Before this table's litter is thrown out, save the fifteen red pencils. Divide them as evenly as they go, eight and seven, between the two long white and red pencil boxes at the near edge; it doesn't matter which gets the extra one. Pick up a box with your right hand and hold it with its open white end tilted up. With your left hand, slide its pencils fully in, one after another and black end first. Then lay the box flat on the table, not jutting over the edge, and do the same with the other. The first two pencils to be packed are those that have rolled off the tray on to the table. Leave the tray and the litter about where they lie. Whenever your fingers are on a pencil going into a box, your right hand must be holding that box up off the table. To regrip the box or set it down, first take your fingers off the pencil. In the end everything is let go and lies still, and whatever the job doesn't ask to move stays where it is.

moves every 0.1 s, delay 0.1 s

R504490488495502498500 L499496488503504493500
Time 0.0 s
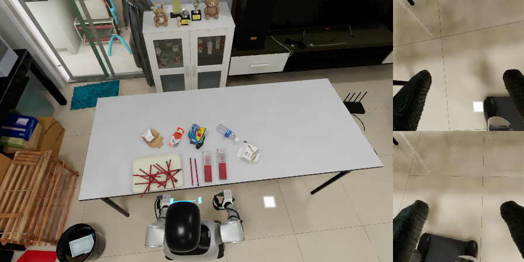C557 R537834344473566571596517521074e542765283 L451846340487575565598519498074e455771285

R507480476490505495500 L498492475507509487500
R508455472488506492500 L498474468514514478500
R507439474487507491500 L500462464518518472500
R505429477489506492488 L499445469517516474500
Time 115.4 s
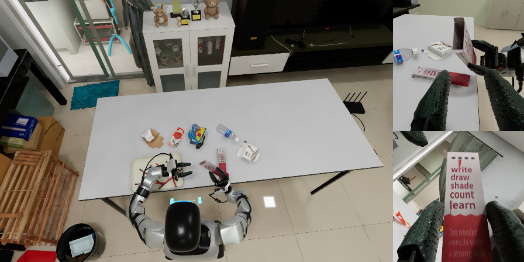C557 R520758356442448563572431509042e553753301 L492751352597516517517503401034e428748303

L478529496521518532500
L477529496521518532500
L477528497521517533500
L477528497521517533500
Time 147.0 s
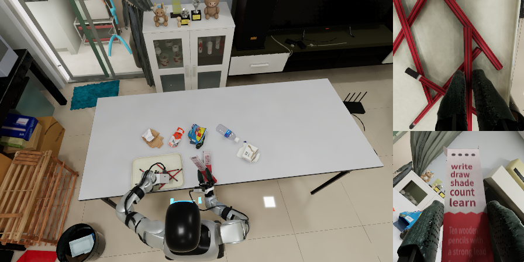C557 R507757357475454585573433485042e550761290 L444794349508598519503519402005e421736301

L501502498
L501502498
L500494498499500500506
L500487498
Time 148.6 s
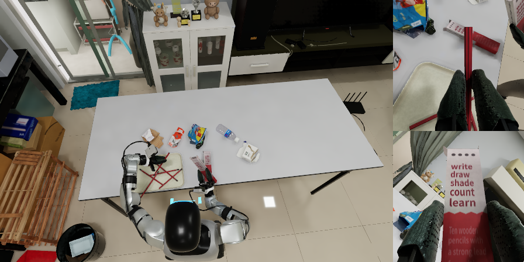C557 R507757357475454585573433485042e550761290 L461747369585543531543478413006e428730310

L519439524497486458500
L519438524497486457500
L519438523497487457500
L519438522497487457500
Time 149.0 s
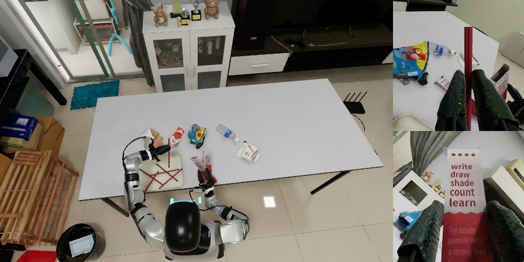C557 R507757357475454585573433485042e550761290 L467730379588502548543452424006e432733313

L519443517499489461500
L518448512500490464500
L516467502501494476500e508521497
L513480495503496485500e504519494
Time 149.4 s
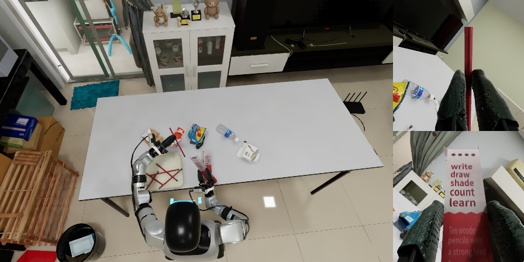C557 R507757357475454585573433485042e550761290 L473719385577475559532435431006e436740314

L509487493504499493500
L508489494504501496500
L503488496503501498500
L504491496502502499500
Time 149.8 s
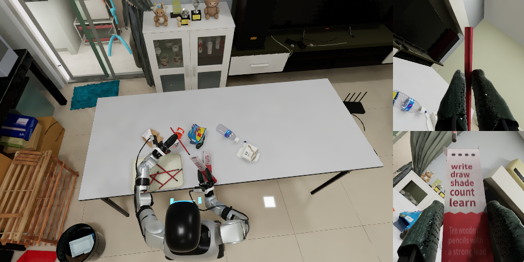C557 R507757357475454585573433485042e550761290 L475717384572468562529433431006e437744312

L504491496502502499500
L504492496502502499500
L503492496
L502494498
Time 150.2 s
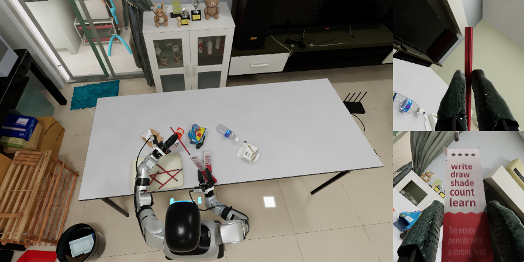C557 R507757357475454585573433485042e550761290 L476716384572467561528434431006e437744312

L501497499
hold
hold
hold
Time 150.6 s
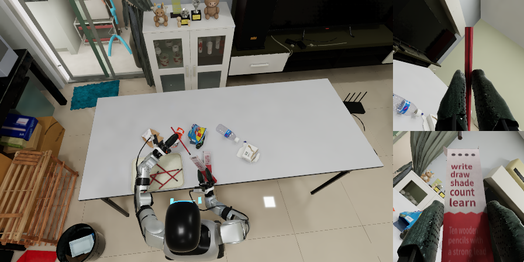C557 R507757357475454585573433485042e550761290 L476715383572466560527434430006e437745312

L503504495502497498500
L506509490504495497500
L505506490505495497500
L503500493505497498500
L504504495502498500500
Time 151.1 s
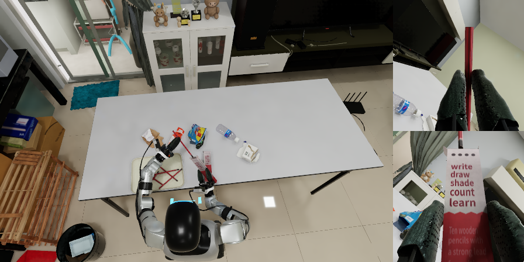C557 R507757357475454585573433485042e550761290 L479718380569462561528436428005e438751309

L507511494
L511516491
L515519488
L519526484
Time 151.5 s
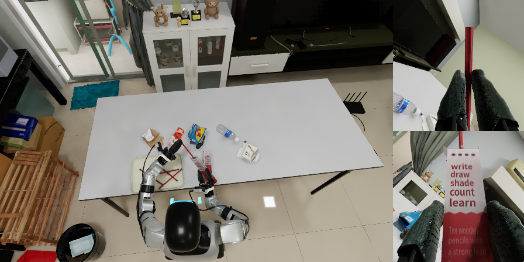C557 R507757357475454585573433485042e550761290 L481722378569462562528435429005e439754306

L522530481
L523532479
L524532479
L518524484
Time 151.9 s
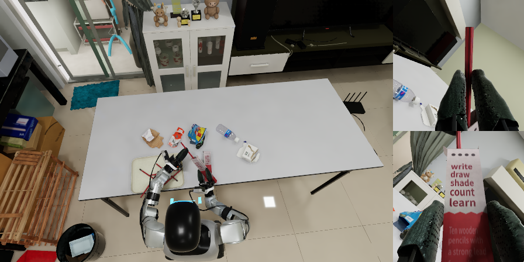C557 R507757357475454585573433485042e550761290 L489733371568462563528435430005e442761300

L513515488
L507508493502500501529
L505504496501500500529
L503503498501500500518
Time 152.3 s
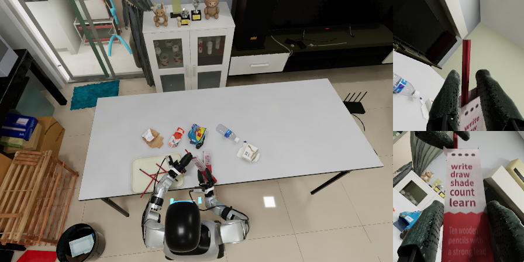C557 R507757357475454585573433485042e550761290 L492738368568461562529436429031e444765296

L502504498
L502504498
L502504499
L501503499
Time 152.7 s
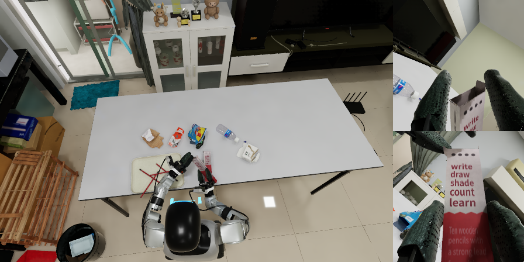C557 R507757357475454585573433485042e550761290 L493738368568461562529436428034e444765296

L491501497500500502500
L480500494
L467515487498502515500
L458529482497504526500
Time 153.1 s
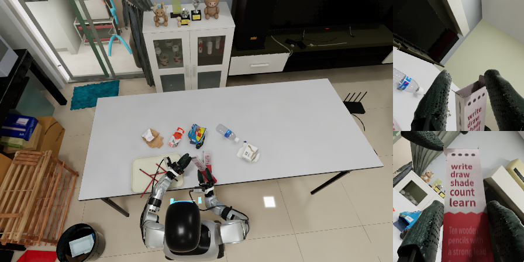C557 R507757357475454585573433485042e550761290 L489741366570466562532437429034e440764294

L458543478496505537500
L462547478496506539500
L461551479496506541500
L460553480496505542500
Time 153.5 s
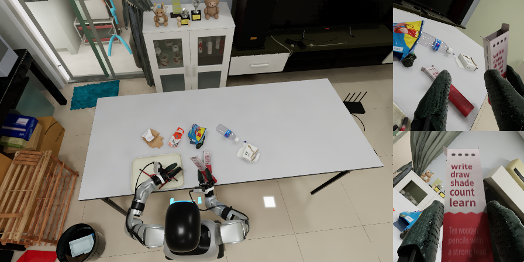C557 R507757357475454585573433485042e550761290 L474757359581504558553453429034e425756287

L459556479495505543500
L458556479496505543500
L460551481496504540500
L463546483497503536500
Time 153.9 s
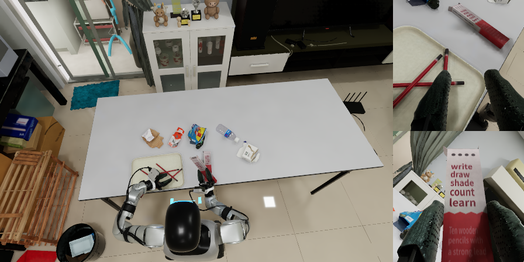C557 R507757357475454585573433485042e550761290 L461777350572548550565479427034e417747283

L471533489498501527500
L477524493499501521500
L485512498500499512500
L489505501501499506500
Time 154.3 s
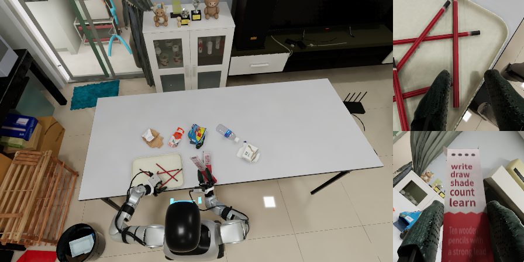C557 R507757357475454585573433485042e550761290 L454789344556570544565497424034e416743282

L492499504501498502500
L492498504
L492499503501497502500
L492499503501497502500
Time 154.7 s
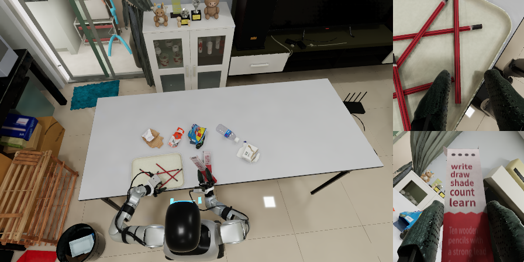C557 R507757357475454585573433485042e550761290 L453789345555571545565498424034e416743282

L494498503
L497497503
L498498502
L499499501
